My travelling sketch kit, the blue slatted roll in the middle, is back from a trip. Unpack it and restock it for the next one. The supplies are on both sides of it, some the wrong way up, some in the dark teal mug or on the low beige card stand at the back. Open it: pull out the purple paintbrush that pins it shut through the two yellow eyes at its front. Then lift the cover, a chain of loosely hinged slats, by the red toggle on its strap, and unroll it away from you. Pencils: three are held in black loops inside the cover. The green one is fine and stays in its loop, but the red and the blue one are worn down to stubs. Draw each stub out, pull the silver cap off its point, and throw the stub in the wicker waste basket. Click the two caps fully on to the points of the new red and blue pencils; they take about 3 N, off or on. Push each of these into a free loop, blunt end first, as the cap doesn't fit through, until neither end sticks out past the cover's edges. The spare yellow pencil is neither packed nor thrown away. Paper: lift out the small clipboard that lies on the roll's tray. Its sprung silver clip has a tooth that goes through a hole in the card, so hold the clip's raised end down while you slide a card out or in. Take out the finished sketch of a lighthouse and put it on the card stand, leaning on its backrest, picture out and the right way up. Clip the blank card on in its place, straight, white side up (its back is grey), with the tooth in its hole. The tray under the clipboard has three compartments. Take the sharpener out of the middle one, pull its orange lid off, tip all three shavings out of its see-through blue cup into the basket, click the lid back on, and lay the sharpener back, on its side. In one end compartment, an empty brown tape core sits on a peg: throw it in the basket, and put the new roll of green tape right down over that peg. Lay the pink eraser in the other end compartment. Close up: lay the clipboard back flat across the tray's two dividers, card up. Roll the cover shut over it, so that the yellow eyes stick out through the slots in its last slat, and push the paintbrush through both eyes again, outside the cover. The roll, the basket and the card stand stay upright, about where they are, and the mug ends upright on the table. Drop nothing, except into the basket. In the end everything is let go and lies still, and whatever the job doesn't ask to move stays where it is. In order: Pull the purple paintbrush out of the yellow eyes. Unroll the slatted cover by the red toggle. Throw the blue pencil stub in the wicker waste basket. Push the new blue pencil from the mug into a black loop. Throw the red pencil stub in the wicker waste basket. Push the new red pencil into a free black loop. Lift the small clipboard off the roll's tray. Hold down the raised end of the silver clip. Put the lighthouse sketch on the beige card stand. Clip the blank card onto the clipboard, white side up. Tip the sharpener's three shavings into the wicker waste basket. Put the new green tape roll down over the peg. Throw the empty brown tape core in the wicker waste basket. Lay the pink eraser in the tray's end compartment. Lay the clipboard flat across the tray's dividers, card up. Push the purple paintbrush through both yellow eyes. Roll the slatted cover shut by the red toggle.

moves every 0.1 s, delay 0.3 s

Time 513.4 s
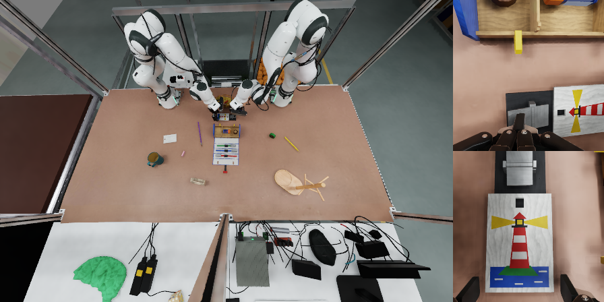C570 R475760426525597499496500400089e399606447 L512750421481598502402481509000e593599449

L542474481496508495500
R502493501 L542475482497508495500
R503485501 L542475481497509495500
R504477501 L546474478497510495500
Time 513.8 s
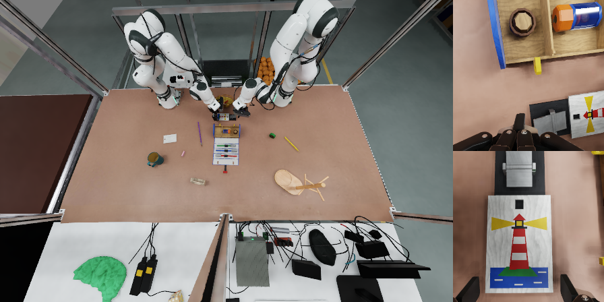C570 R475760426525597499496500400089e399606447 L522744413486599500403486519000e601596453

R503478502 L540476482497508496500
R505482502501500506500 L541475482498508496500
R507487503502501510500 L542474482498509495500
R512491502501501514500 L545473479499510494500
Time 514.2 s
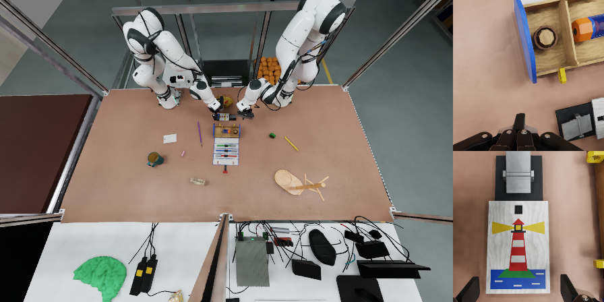C570 R477756425526597498496499400089e397604449 L531740406490600500404490528000e606594455

R515494499501502512500 L538475483498507495500
R518496496500502513500 L538475482499507496500
R519499493499502515500 L539474481499508496500
R521501491499502517500 L543473479500509495500
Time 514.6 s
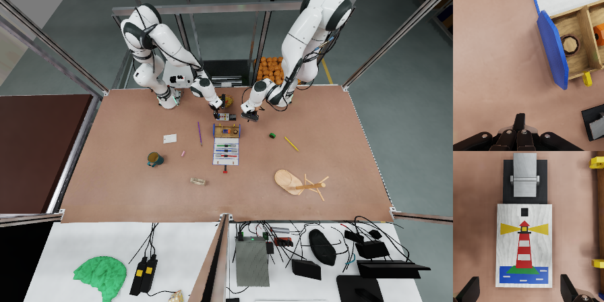C570 R478752427516599501497501400089e395602453 L541737399495600500407495537000e611593457

R521505490499502514500 L536475483499507496500
R527508489498502518500 L524478490499504497500
R530512487498501522500 L512482498
R534512486497502525500 L507485503
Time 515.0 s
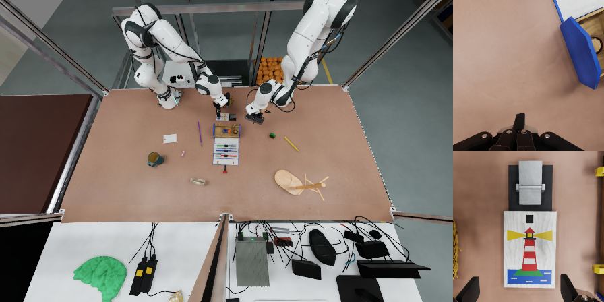C570 R481747428504600503497503400089e397603454 L551733392499600501410499544000e615593458

R537513484497502524500 L505486503
R534516482496502521500 L505486503
R526518481495502516500 L505486503
R520518480495502514500 L504487503
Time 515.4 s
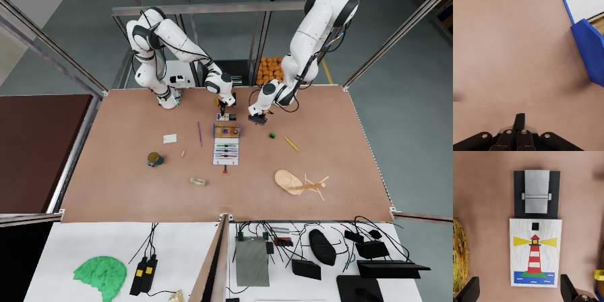C570 R487745430484599505498505400089e405608453 L553732391500600501411499545000e616593459

R516516480494502513500 L503490502
R515512480494502512500 L502494502
R516511481494501512500 L502499501
R515511481493501512500 L502503502
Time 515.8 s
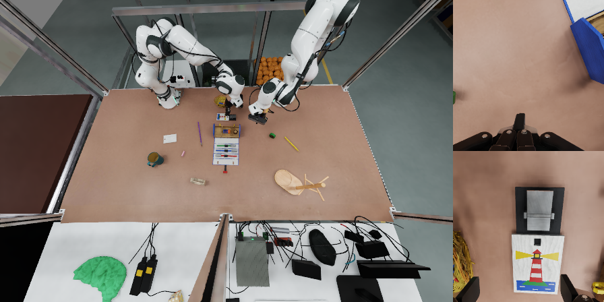C570 R492746430472596507497506400089e414616451 L554729391500600500411500546000e618592461

R515512481493501512500 L502505502
R513514481493502510500 L501504501
R510515481493502507500 L500503500
R507516480493502505500 L499502499
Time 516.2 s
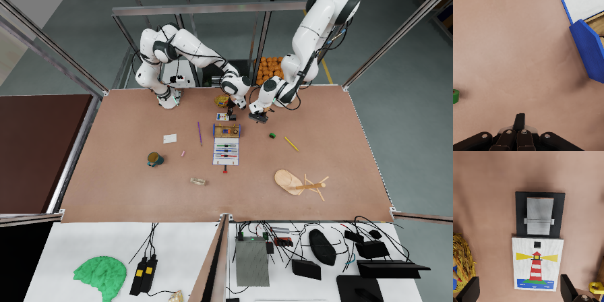C570 R495744430464593507498507400089e419621450 L555728391501600500411501546000e619592463

R504514480492502505500 L498501498
R502513481492502505500 L498501498
R502512482492502504500 L498501498
R504512486494501503500 L498501498
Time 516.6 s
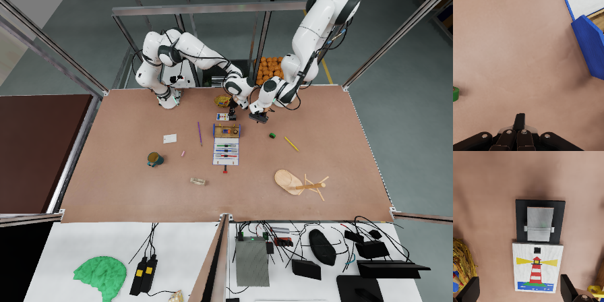C570 R497745429461592507497507400089e422626450 L555729392501600501411501546000e619592463

R504510490496501502500 L499501499
R504505495
R503501497
R501498499
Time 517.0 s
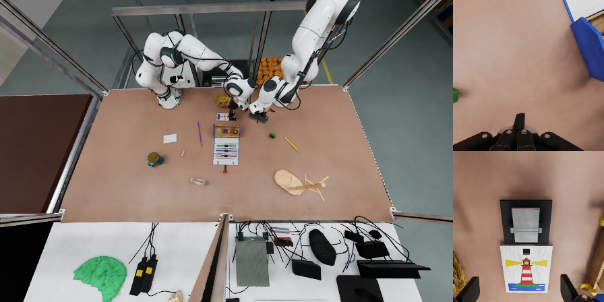C570 R497747426458591503496501400089e424628450 L555728391500600500411500546000e619592463

R500496500
R498497501
R497498501
R497498501
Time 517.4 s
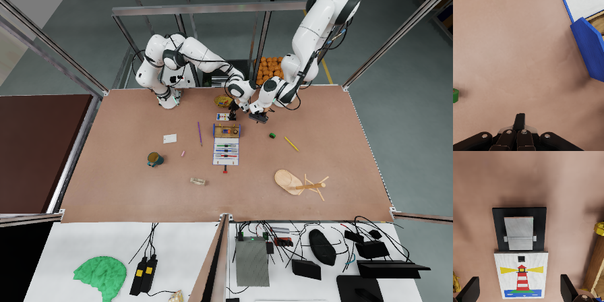C570 R498749424457590501495500400089e426630450 L555729391500600500411500546000e619592463

R497498501
R497498501
R497498501
R497498501
R497498501
R497498501
R497498501
R497499501
R498499501
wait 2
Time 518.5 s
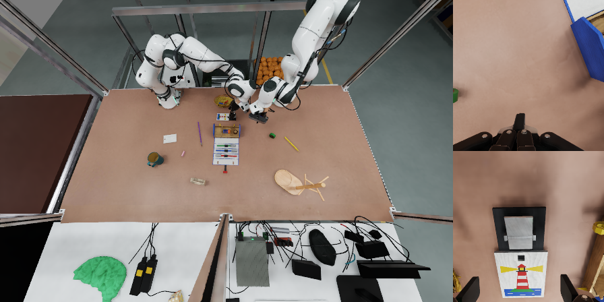C570 R498748425457590501495499400089e425630450 L555729392500600500411500546000e619592463

hold
hold
hold
R499511501
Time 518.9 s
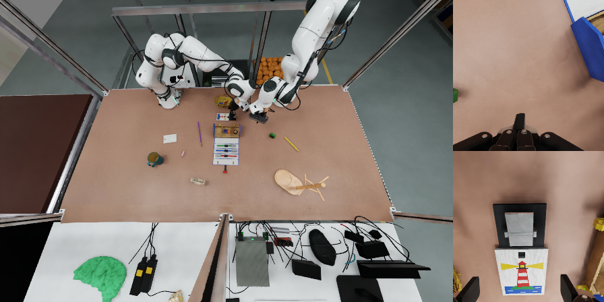C570 R497748425457590502495500400089e425629450 L555729392501600500411500546000e619592463

R497519501501501498500
R497521501
R495522500
R496520500
R497518500
R498516499
R500514499500501500500
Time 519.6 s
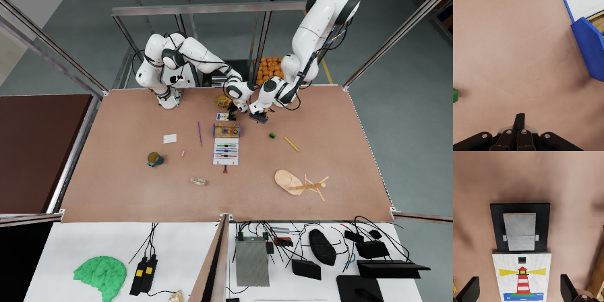C570 R495753425458591502496500400089e425629450 L555729391500600500411500546000e619592463

R501513499
R502514499
R502515499
R502517498
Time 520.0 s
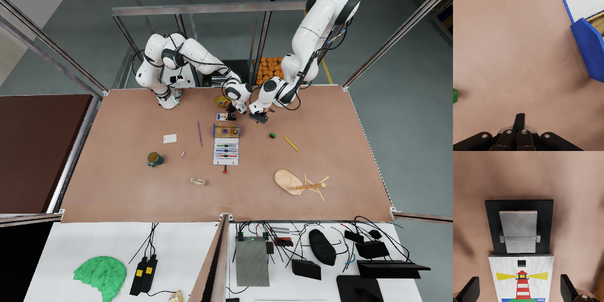C570 R493756425457590502496500400089e425629450 L555729391500600500411500546000e619592463

R503515498
R504513498
R505511497
R506510497
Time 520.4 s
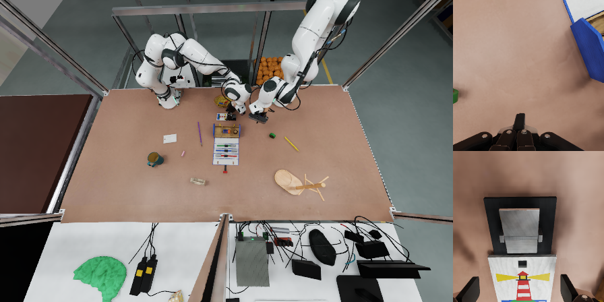C570 R492757426457590502496500400089e425629450 L555729391500600500411500546000e619592463

R506510497
R506510497
R506509497
R505507498
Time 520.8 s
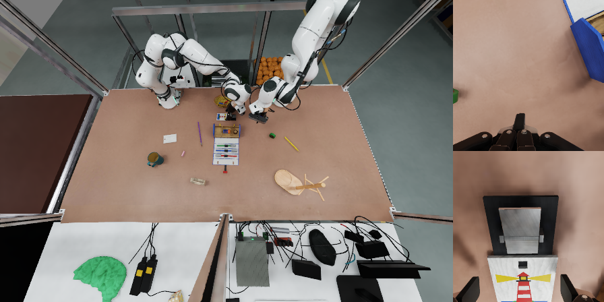C570 R492758426457590502496500400089e425630449 L555729391500600500411500546000e619592463

R505504499
R506501499
R505499499
R503498499
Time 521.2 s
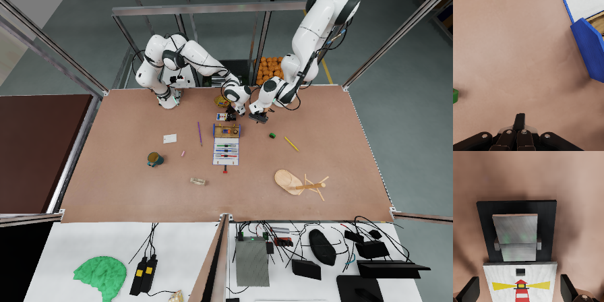C570 R492761425458591502495500400089e426631449 L555729391500600500411500546000e619592463

R500498500
R498498500
R497499501
R497499501
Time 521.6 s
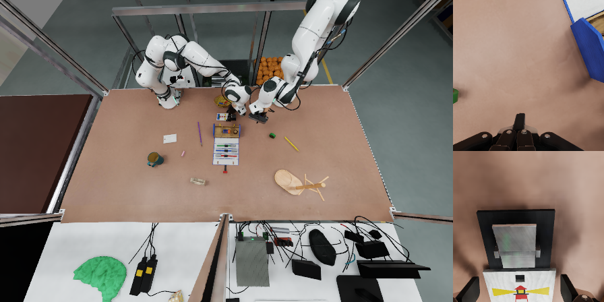C570 R494761425459591502495500400089e426632449 L555729391500600500411500546000e618592463

R498499501
hold
hold
hold
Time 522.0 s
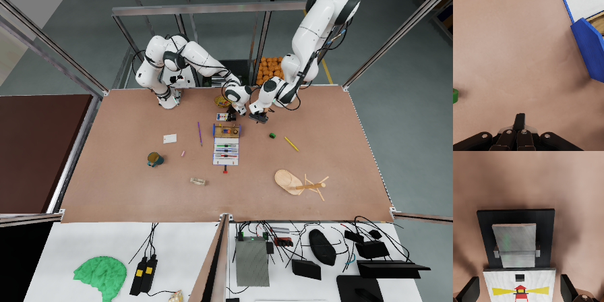C570 R493760425458591502495500400089e426632449 L555729391500600500411500546000e618592463

hold
R500500500500500500467
R500500500500500500467
R500500500500500500468
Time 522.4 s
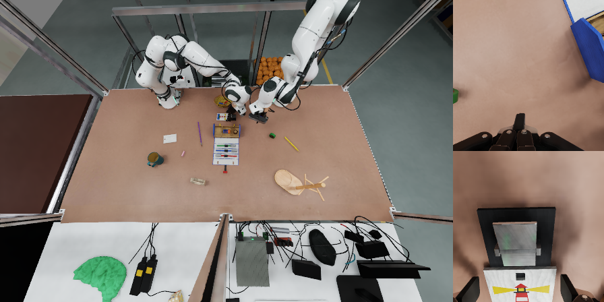C570 R493760425458591502495500400089e426632449 L555729391500600500411500546000e618592463

R500500500500500500483
R499500500500500500483
R499500500500500500483
hold
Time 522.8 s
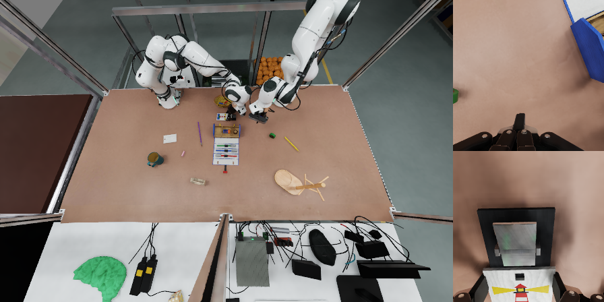C570 R493760425458591502495500400073e426631449 L555729391500600500411500546000e618592463

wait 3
R496496501
R492491502
R491482501
R490473500
R480453500499501499490
R470436501497502498490
R457427501492506496490
R460442503493505497490
R451443504491507496490
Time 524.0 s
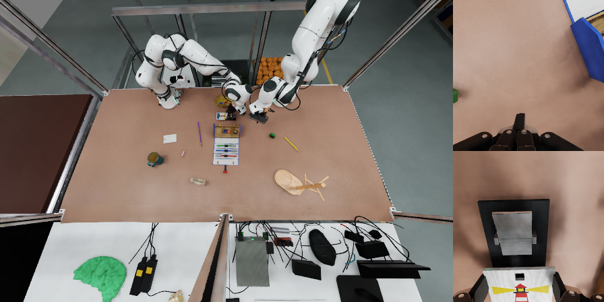C570 R492753424457590502494499400073e422627450 L555729391501600500411500546000e618592463

R446446499488509495490
R441444494485512493490
R441448483484513490490
R442452475483514488490
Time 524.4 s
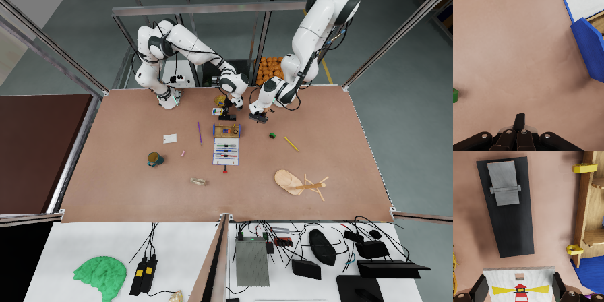C570 R483736423459591496486490402073e410613453 L555729391501600500411500546000e618592463

R448466469485513487490
R455478466487513486490
R464488468489511487490
R469495466490510487490
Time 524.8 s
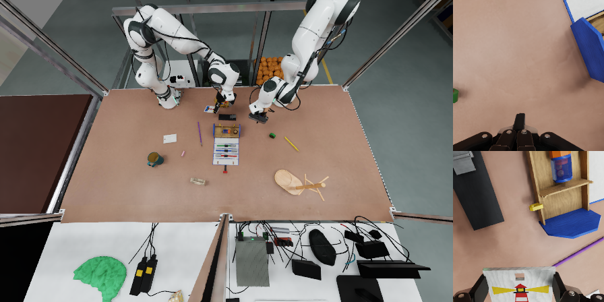C570 R469721414464592485471473408073e395602456 L555729391501600500411500546000e618592463

R472497465491510488490
R474498464491510488490
R479497475494507490490
R480496475493507490490
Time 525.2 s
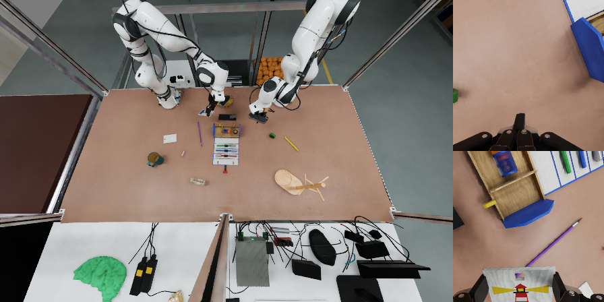C570 R461718402471593477457466416073e384597457 L555729391501600500411500546000e618592463

R480495473492507489490
R478495468491508488490
R480495478494506490490
R479495477494507490490
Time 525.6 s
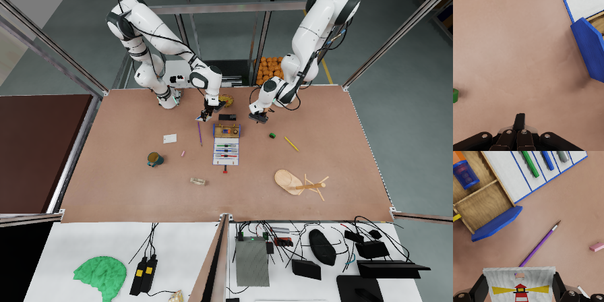C570 R457718392475593472449463423073e381596456 L555729391501600500411500546000e618592463

R479494474493507489490
R478494468491508488490
R481495478494506490490
R480495478494507490490
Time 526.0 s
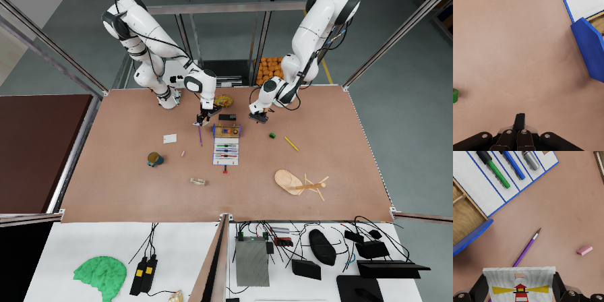C570 R452718380480591465439460432073e378595455 L555729391501600500411500546000e618592463

R481495476493507489490
R480494470491508488490
R482495479494506490490
R482496478494507490490
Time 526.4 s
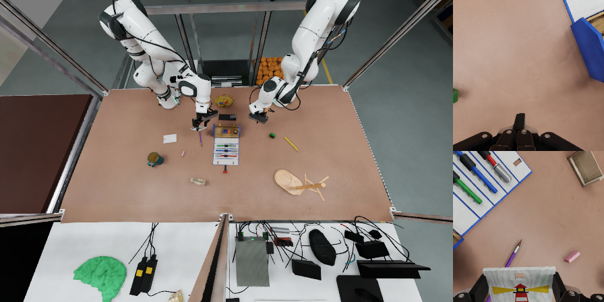C570 R447717370483590459432459439073e376595454 L555729391501600500411500546000e618592463

R482496475493507489490
R482496469491508488490
R485498479494506490490
R487502477494507490490
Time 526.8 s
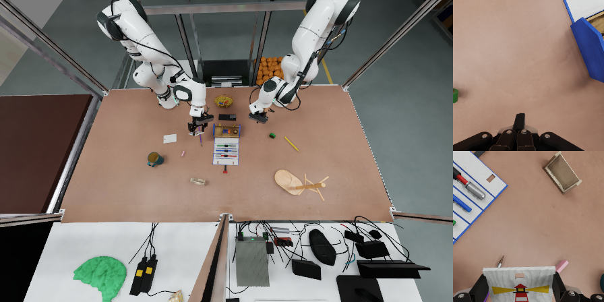C570 R442716358486586452423460451073e375595452 L555729391501600500411500546000e618592463

R491504473493508490490
R492506467492508489490
R495510460491510488490
R499512454490512487490
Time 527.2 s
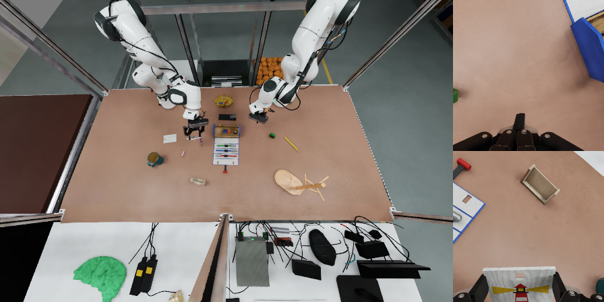C570 R437714348488583445416462461073e374595450 L555729391501600500411500546000e618592463

R503511460492510489490
R509513459491511488490
R513514457490512488490
R513512466492510489490
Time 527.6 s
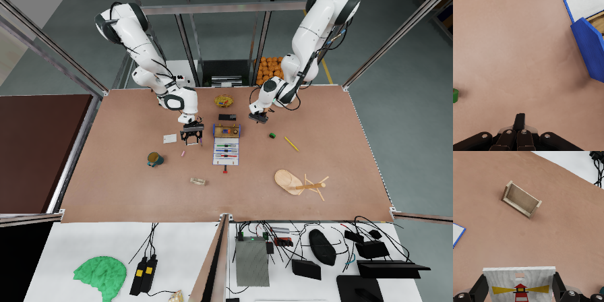C570 R434715338490578438409467474073e376597447 L555729391501600500411500546000e618592463

R515515464492510489490
R517516461491511488490
R515514466492509490490
R516515464492509490490
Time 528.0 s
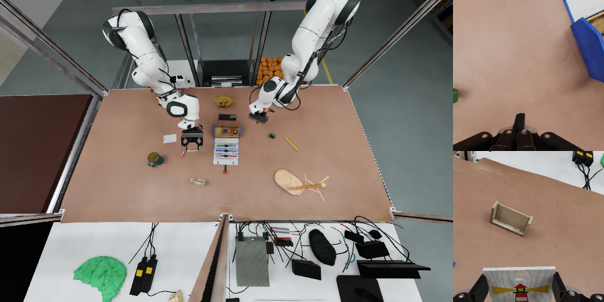C570 R435719326488572431403475491073e384601440 L555729391501600500411500546000e618592463

R516515465492509490490
R516514466492509490490
R513510475494506493490
R511509478495505495490
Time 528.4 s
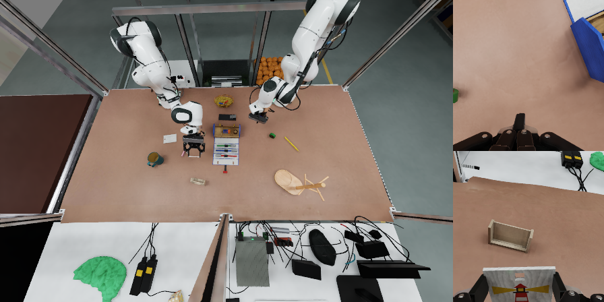C570 R439722316487566426401485504073e391606434 L555729391501600500411500546000e618592463

R509506481495505495490
R508504482495505495490
R506503484496504496490
R506503486496504497490
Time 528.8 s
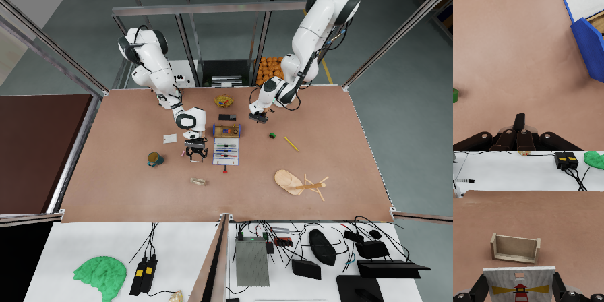C570 R442726309486563424401492512073e396612430 L555729391501600500411500546000e618592463

R505503488497503498490
R505503489497503498490
R505503489497503498490
R504503490497503498490
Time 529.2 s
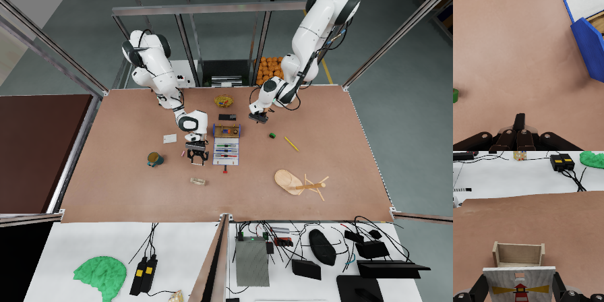C570 R443727305484561422402497517073e398614427 L555729391501600500411500546000e618592463

R503502493498502498490
R502501496
R502500497
R501499498
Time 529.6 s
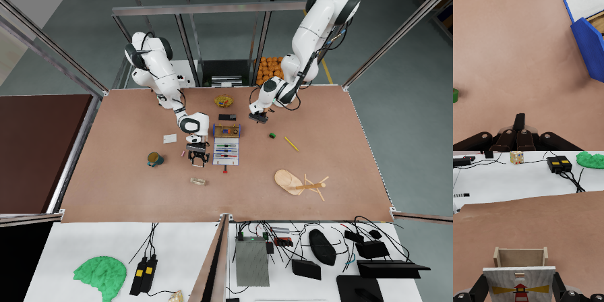C570 R444728303483559421402499520073e400616426 L555729391501600500411500546000e618592463

hold
hold
hold
R503501501
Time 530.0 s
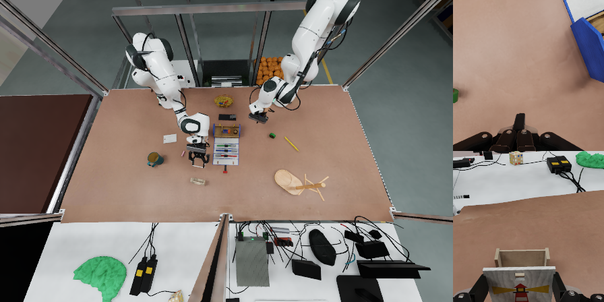C570 R444728302483559421402500520073e401617426 L555729391501600500411500546000e618592463

R503501502
R502501501
hold
hold
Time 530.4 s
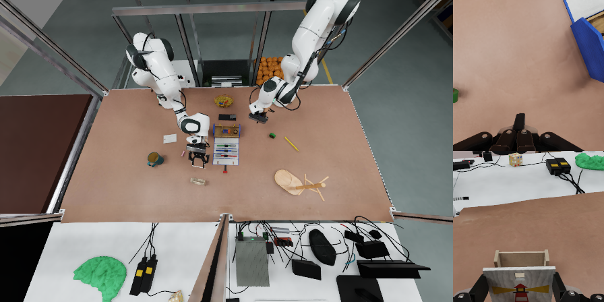C570 R444728302483558420402499520073e401617426 L555729391501600500411500546000e618592463

hold
hold
hold
hold
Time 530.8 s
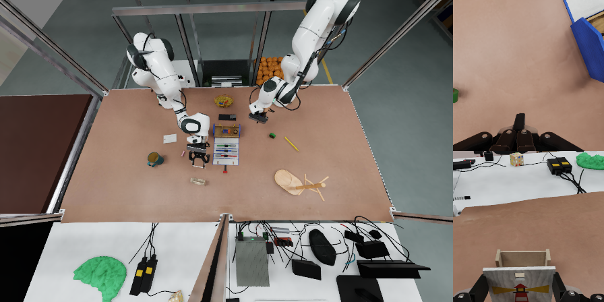C570 R444728302484558421402500520073e401617426 L555729391501600500411500546000e618592463

R501504487
R502507473501499500490
R500509459
R496511451
R493511449501499501490
R493509454
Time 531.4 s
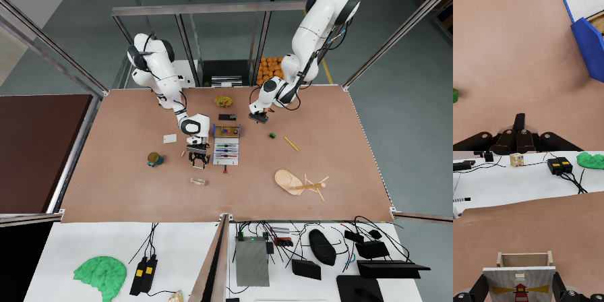C570 R445728298484559420402501521073e402620424 L555729391501600500411500546000e618592463

R496507465
R497507473
R497507479501499501490
R497506485
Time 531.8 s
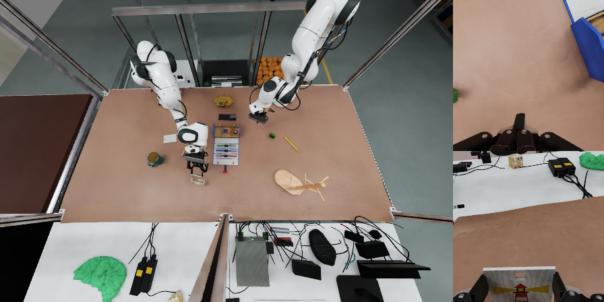C570 R442731284484558420402501521073e402627417 L555729391501600500411500546000e618592463

R497507488
R497508490501500502490
R497507492
R497508494
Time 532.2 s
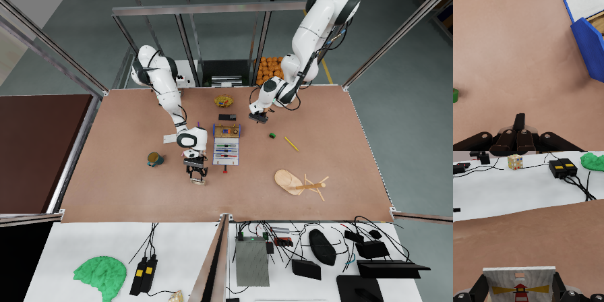C570 R441733279484558420402502521073e403631413 L555729391501600500411500546000e618592463

R497508496
R497506496
R497506497
R497507498
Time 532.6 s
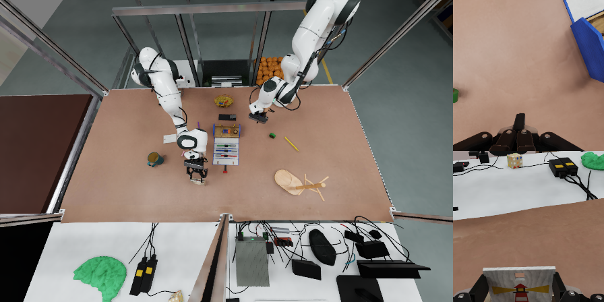C570 R440735278483558420402501521073e403633412 L555729391501600500411500546000e618592463

R497505498
R497503497
R498501497
R498499497
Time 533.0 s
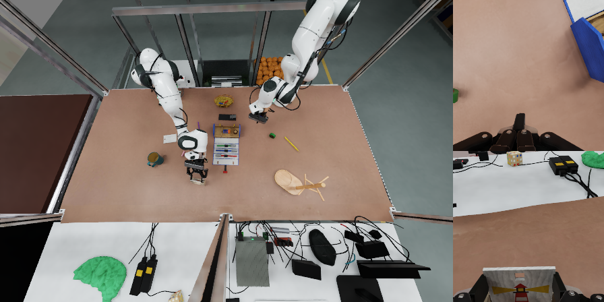C570 R440737279483558421402500521073e404634412 L555729391501600500411500546000e618592463

R498499497
R497499497
R497500498
R498500498
hold
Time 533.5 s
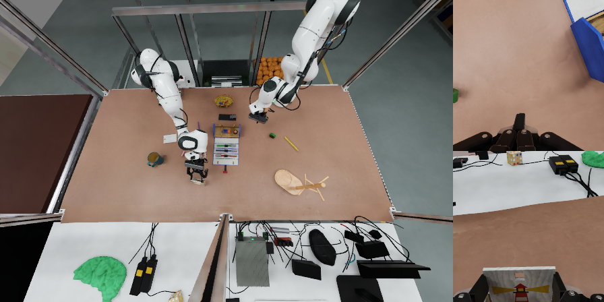C570 R440738278483558421402500521073e403634411 L555729391501600500411500546000e618592463

hold
hold
hold
hold
